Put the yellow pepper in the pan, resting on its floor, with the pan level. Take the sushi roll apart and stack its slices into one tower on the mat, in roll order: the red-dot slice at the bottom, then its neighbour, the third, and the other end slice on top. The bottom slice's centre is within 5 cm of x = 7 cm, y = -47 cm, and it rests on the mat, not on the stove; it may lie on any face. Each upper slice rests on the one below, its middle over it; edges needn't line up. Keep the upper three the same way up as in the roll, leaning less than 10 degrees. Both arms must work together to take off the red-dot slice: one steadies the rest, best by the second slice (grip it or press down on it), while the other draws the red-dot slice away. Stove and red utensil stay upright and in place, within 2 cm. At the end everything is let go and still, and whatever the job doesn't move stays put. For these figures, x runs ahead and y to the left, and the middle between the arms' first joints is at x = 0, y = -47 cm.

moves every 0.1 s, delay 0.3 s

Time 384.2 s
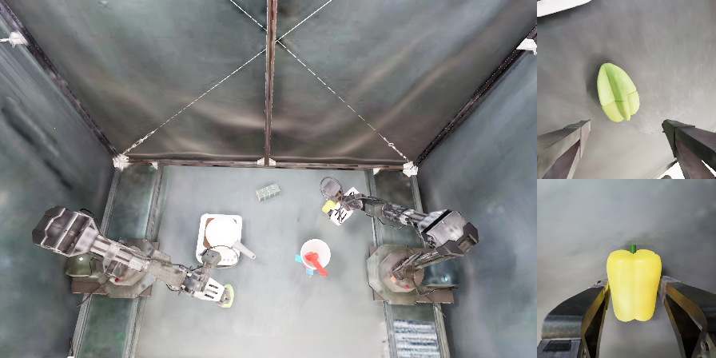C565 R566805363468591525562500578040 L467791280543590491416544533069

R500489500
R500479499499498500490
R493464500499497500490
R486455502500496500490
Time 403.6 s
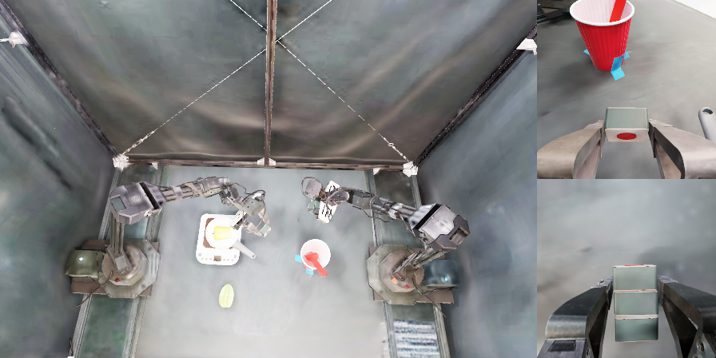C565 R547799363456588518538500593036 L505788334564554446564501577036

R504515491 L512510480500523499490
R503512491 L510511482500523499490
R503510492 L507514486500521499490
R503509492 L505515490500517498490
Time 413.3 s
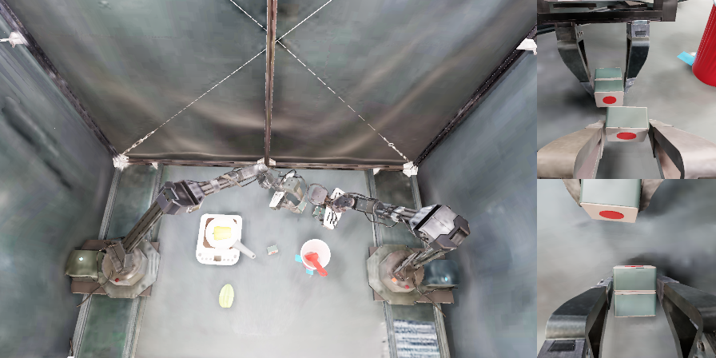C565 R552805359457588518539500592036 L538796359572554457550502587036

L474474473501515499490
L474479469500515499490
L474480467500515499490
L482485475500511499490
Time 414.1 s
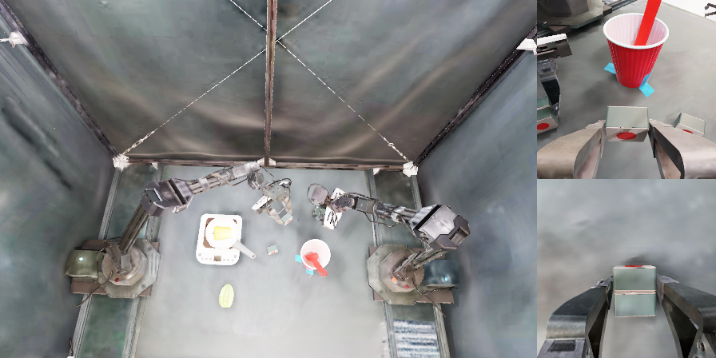C565 R553805359457588518539500592036 L522785343556554437574502567036

L479501461501519499490
L482503468500516500490
L486509478500513500490
L489513485500511500490
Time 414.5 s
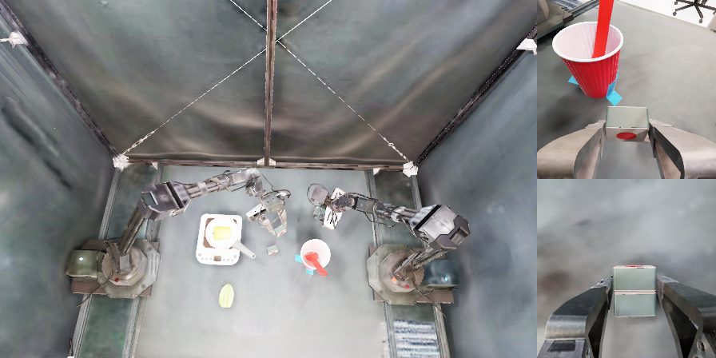C565 R553805359457588518539500592036 L516784331543554428585501552036

L491518489499510501490
L493519491499508502490
L496516494499505501490
L498514497
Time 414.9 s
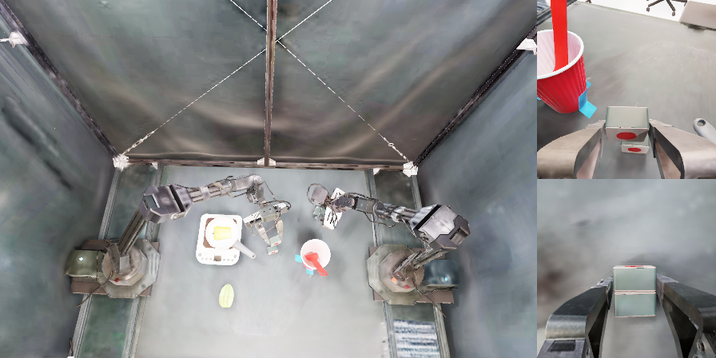C565 R553805359457588518539500592036 L512786323532554422592500538036

L499512499
L499512499
L499512499
L499512499
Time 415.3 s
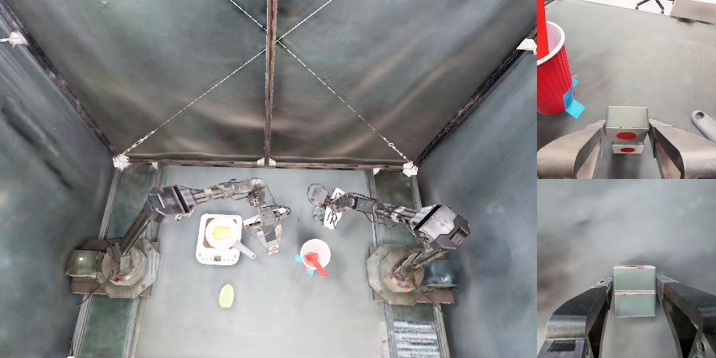C565 R553805359457588518539500592036 L510791322528553420594501533036

L498512499
L498508499
L498506499
L498505498
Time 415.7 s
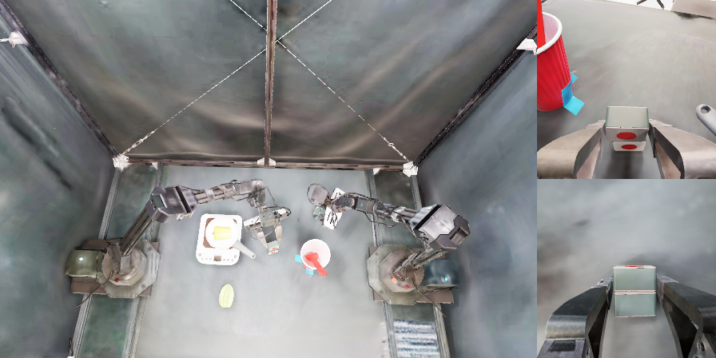C565 R553805359457588518539500592036 L511794322528554420594500533036

L498505498
L498504498
L498504498
L498504498
L498502499
L498502499
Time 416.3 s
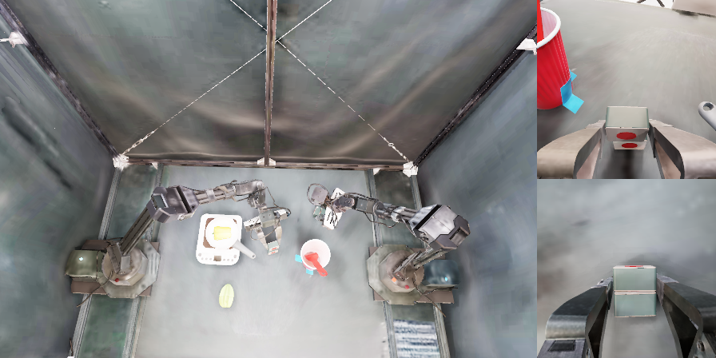C565 R553805359457588518539500592036 L511795322528554420594500533036

hold
hold
hold
hold
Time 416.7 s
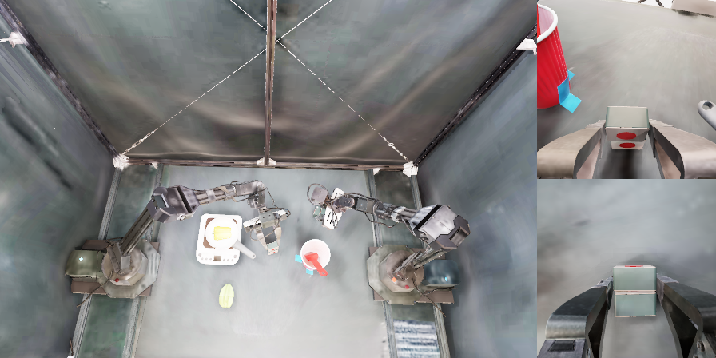C565 R553805359457588518539500592036 L510796322527553420594501533036

hold
R499500500500500500523 L500500500500500500524
R500501500500500500523 L500500500501500500524
R500500501500500500517 L500500500500501500517
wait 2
L502499501
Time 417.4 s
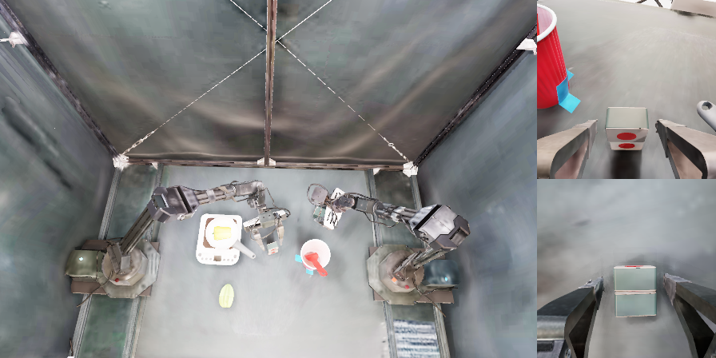C565 R552805359457588518539501592056 L510796321527553420595501533057

hold
R503500499 L499491508501499499500
R506500498 L496483514501497500500
R509501496 L495473522500495500500
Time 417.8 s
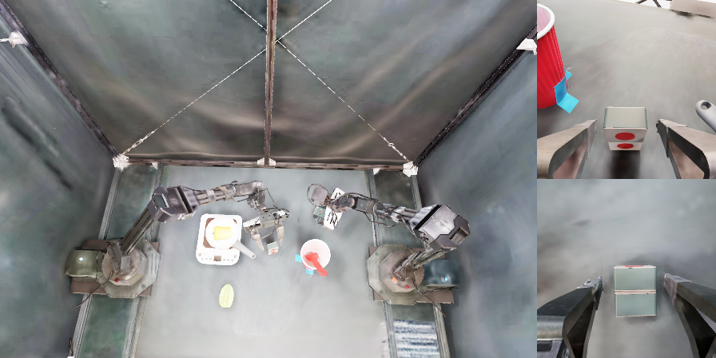C565 R552805359457588518539500592057 L510796321526553419595502532058

R511499497 L495463531501493499500
R508497498 L497470526501494498500
R508498498 L506477526502489498500
R510498497 L515482527501483498500
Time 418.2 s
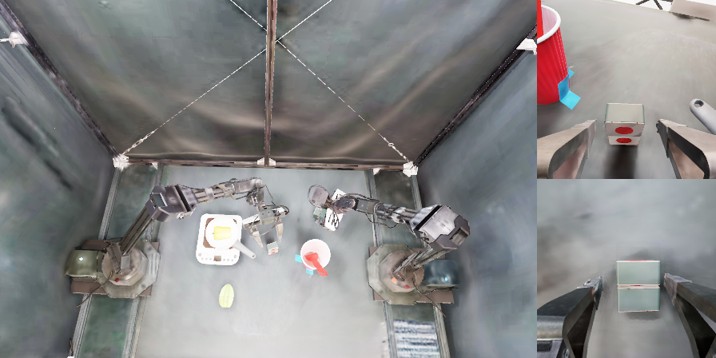C565 R554806358457589517538501592057 L509793325527553420594504535058

R508498498 L525484532502480497500
R505497500 L529486537502479497500
R503498501 L525487534501483497500
R502499501 L526493531500484498500
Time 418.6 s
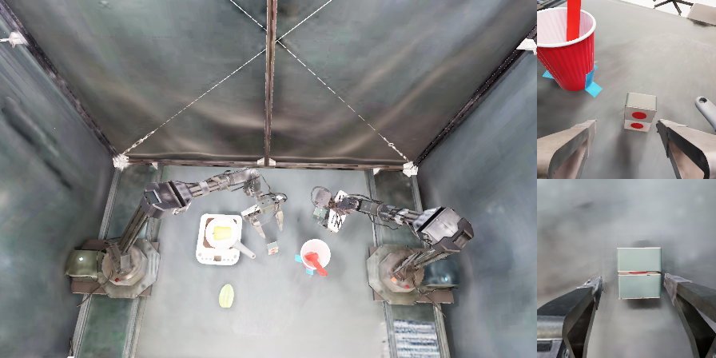C565 R556805357457589517538501592057 L511788333538554425588504547058

R502499501 L529500532500484499500
R503499501 L531502533500483499500
R502498501 L533505531500483499500
L534506531500483499500
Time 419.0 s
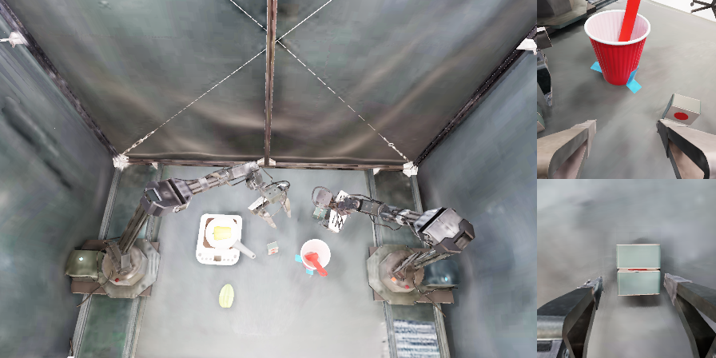C565 R557805357457589517539501592057 L521786343553554434577502564058

L534508529501483499500
L535510526501483499500
L537513521501483499500
L534513514500485499500
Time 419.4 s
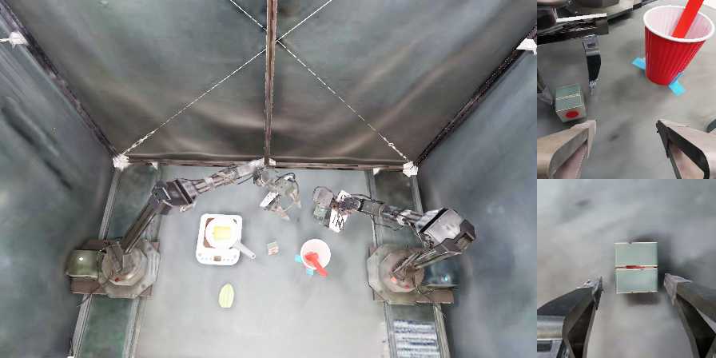C565 R557805357457588518539500592057 L533790354566554448561502579058

L530514508501488498500
L526513504501491498500
L523512502500492499500
L519508501500494499500
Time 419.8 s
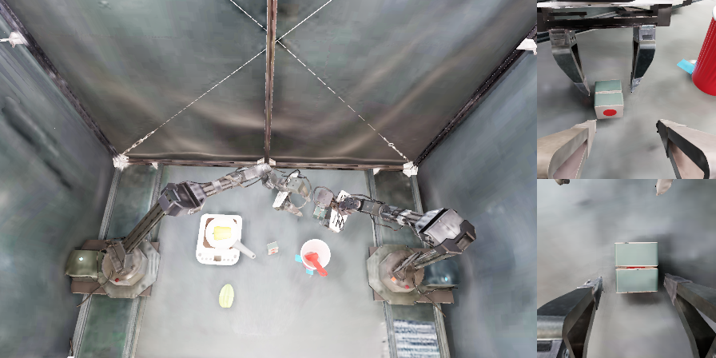C565 R557805357457588518539500592057 L543795359573555459547502588058

L515506500501496498500
L512504500
L510501500
L508501500
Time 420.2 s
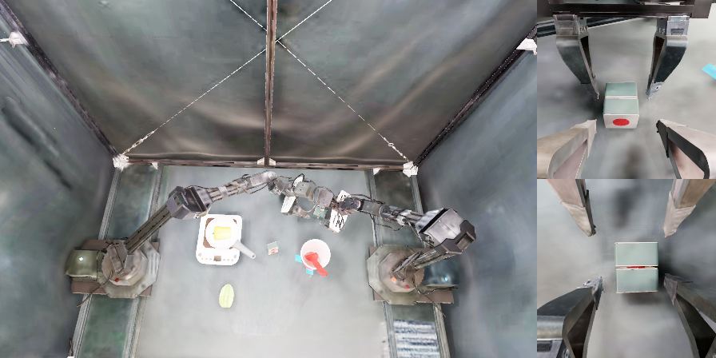C565 R557805357457588518539500592057 L549801359576555465540502592058

L508500499
L508500500
L509499499
L507498499
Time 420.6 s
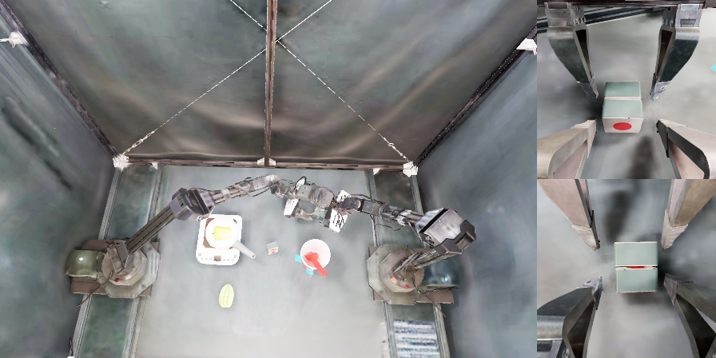C565 R557805357457588518539500592057 L552805358577555466539501592058

L505496500
L503494502
L503494502
L503493501
